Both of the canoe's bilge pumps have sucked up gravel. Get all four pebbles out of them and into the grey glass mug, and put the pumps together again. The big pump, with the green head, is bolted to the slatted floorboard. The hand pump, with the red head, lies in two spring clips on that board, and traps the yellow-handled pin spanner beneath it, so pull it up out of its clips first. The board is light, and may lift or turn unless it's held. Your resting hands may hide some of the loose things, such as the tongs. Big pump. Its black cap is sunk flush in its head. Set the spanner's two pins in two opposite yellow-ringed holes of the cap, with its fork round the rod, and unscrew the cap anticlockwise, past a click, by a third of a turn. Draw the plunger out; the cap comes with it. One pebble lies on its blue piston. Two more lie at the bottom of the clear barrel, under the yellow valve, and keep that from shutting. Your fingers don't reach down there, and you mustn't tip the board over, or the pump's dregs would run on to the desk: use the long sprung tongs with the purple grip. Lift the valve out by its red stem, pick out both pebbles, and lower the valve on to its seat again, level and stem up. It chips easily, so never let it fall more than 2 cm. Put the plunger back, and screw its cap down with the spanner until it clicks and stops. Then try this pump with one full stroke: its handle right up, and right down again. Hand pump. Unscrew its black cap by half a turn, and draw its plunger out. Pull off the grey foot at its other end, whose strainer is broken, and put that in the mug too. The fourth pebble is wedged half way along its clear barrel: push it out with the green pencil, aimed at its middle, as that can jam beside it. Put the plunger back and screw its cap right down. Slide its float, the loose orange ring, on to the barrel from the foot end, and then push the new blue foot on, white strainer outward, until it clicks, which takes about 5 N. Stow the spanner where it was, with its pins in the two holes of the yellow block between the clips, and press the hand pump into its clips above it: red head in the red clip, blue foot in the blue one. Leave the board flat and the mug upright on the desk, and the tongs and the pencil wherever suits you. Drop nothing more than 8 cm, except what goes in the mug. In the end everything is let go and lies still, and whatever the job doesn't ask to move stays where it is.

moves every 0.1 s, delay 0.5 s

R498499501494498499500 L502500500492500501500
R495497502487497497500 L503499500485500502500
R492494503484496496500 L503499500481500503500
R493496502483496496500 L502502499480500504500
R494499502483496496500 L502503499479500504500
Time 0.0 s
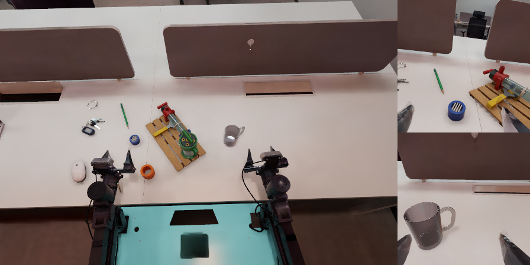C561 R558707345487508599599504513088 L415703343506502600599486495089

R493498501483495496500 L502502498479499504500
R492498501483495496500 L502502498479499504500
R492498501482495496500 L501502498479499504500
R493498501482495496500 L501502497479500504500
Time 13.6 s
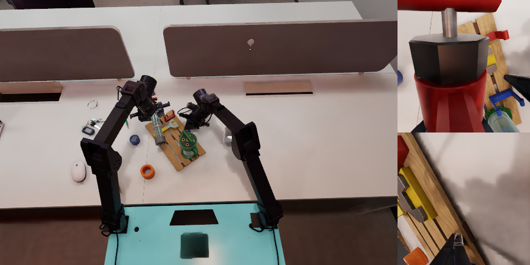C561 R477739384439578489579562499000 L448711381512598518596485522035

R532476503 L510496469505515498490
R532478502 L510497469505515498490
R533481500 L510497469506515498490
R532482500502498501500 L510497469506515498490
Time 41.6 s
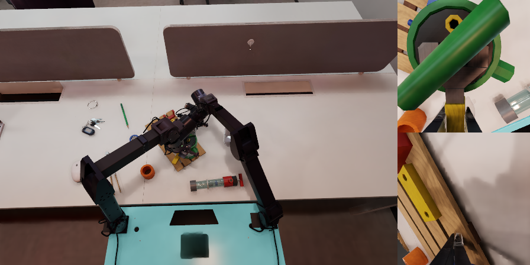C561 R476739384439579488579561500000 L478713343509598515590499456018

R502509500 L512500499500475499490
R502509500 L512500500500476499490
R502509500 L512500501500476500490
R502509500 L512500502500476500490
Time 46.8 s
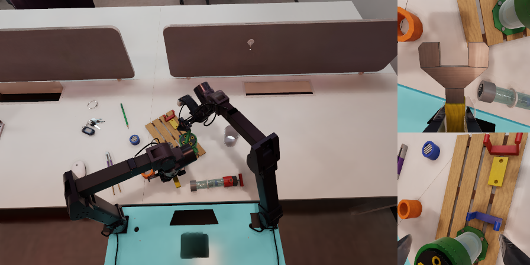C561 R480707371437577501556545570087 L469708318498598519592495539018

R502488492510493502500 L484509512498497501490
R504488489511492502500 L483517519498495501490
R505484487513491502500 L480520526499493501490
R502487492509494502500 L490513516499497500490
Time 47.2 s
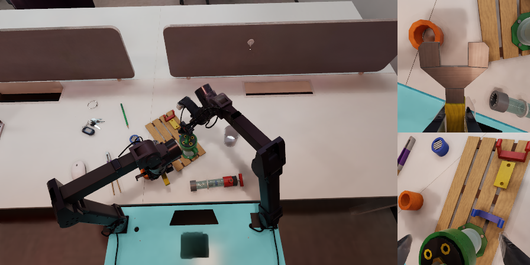C561 R480703366435576503547537580087 L456707322496598519588494547018

R504489493509494502500 L496518517499498499490
R507490490511493502500 L497525521499498499490
R509487487513492502500 L495530527499496500490
R505488493510494502500 L499520518
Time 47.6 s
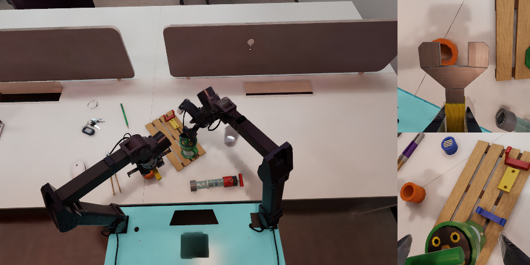C561 R482701363434575505540529587087 L449710326493598517585497553018

R506490493510494501500 L500520518500498499490
R510491490512493501500 L498525521499497499490
R512488488514492502500 L496532526499497499490
R507490494510495502500 L499522518
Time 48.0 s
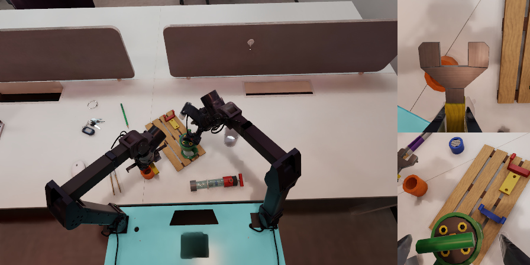C561 R484698359432573508532519593087 L445717334491598517581497558018

R503493499505498501500 L500519516500499499490
R500496501 L500520516499498499490
R500496500 L499522516
R500496500 L500519513499498499490
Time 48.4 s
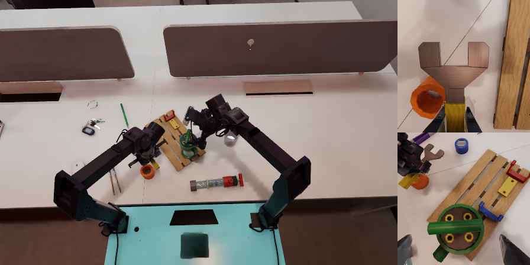C561 R489695355431571512523506597087 L442726343490598516578498563018

R500496500 L500515511
R500496500 L501510506
R500496500 L502509504
R500496500 L503511502
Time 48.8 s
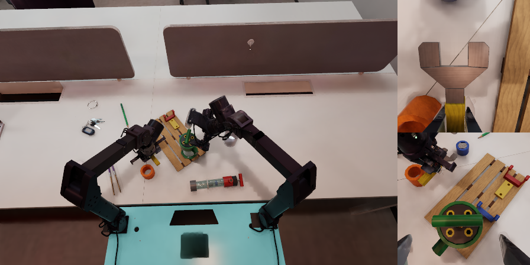C561 R489695354431571514522503597087 L441732348490598516576497565018

R500496500 L502512502
R499497500 L501512501
R499498499 L501512501
R499498500 L502512501
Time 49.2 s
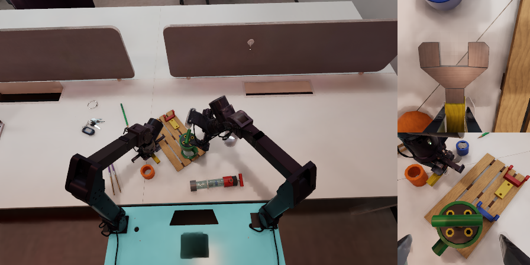C561 R489695355431571514522502597087 L440736351489598516575498566018

R499498500 L502510501
L502507500
R499498500 L502505499
L502504499
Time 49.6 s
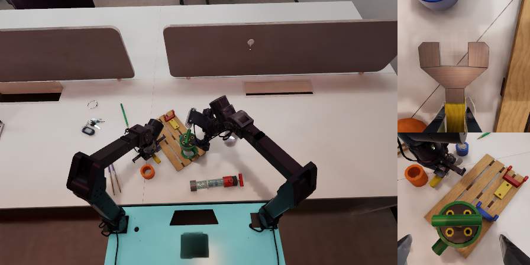C561 R490694355430570514522502598087 L440739352489598516575497566018

L502504499
L502504499
L502504499
L502504499
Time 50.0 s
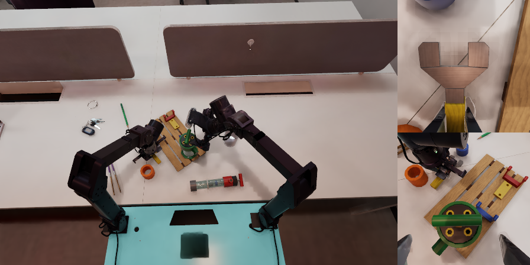C561 R490694355430570514522502598087 L440740352489598516575497566018

L501503499
L500502499
hold
hold
hold
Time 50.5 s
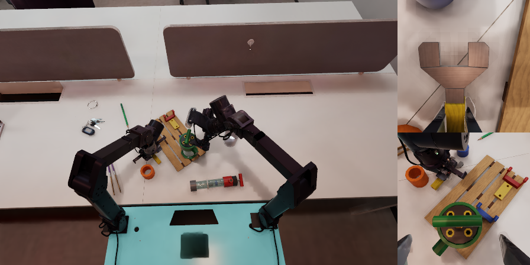C561 R489694354430570514522502598087 L440741352490598515575497566018

R492513502 L500503500
R483525504 L500505500
R481531505 L500505500
R486523506 L501506500
R490515506 L501507501
R494509503 L500505500
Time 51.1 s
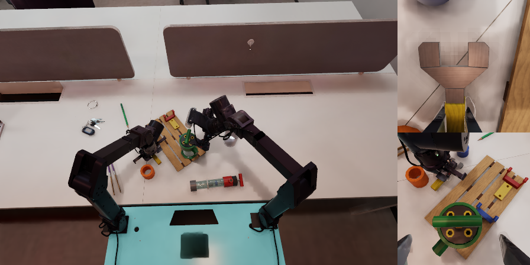C561 R489694355429569515521501598087 L440742352490598515575497566018

R499507501 L500502500
R501505501 L501502499500499499527
R501505501 L501502499500499500527
R501504501 L500502498499499500521
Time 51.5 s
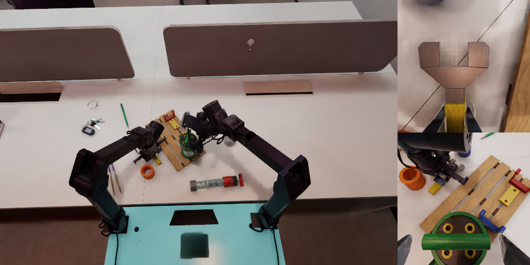C561 R483702356429569514520502598087 L440743352490598515575497566018

R501505501 L497503495
R501505501 L497503495
R501504501 L497503495
R501505500 L497503496
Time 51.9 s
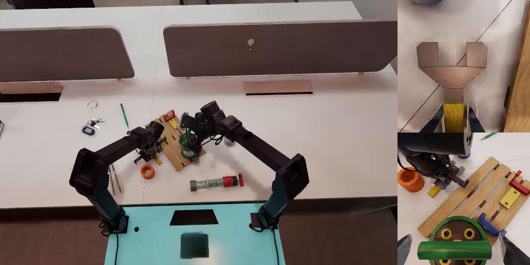C561 R482703356429569514520501598087 L441744353491598517575496566031

R501505500 L497503495
R501504501 L497502496
R501504501 L493488494497501501500
R501504501 L489474493495502501500
R501504500 L490465495496503501500
R501504500 L482475493492507501500
R501504500 L470488486487510501500
R501504500 L473495487488509501500
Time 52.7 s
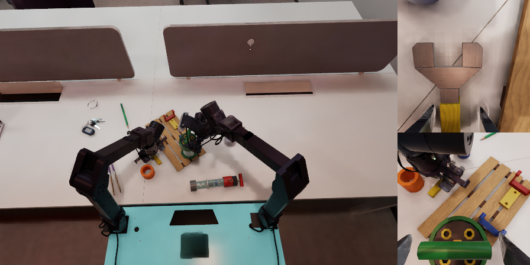C561 R482703356429569514521501598087 L440743352491598515575497566043

R501503500 L475495488489509499500
R501503500 L472494489488509496500
R501503500 L473494489489508496500
R501504500 L473495487488508495500
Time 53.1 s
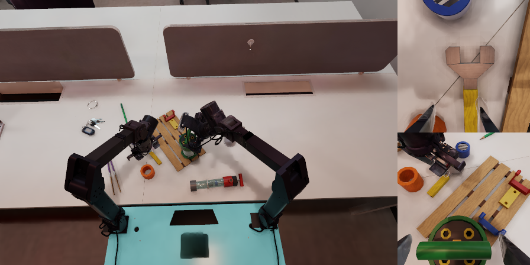C561 R482703356429569514521501598087 L434734350490599508578503563043

R501503500 L471496486487509494500
R501503500 L471496488488507494500
R501503500 L472495487489507492500
R501503500 L472495487489506491500
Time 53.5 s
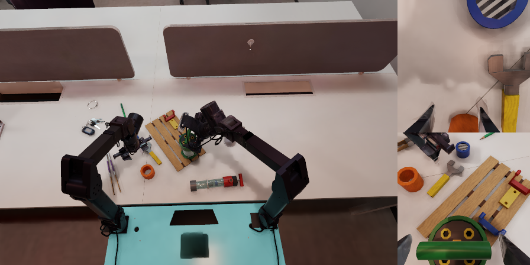C561 R482703356429569514521501598087 L423733346493600494583509555043

R501503500 L473495488490505491500
R501502499 L485496491493505494500
R500502499 L489496493495504494500
L489497493495502494500
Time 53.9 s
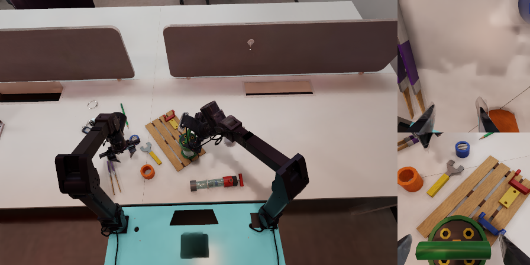C561 R482703356429569514521501598087 L411732340500598479588510546043

L487497494496501494500
L491497494496501494500
L494497496497501495500
L495497496497501495500
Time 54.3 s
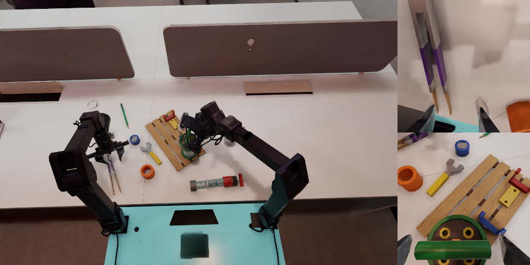C561 R482704356430570514522502598088 L403730337507595470591506542043

L495497496498501496500
L495497496498501496500
L495497496497501496500
L497498497498501497500
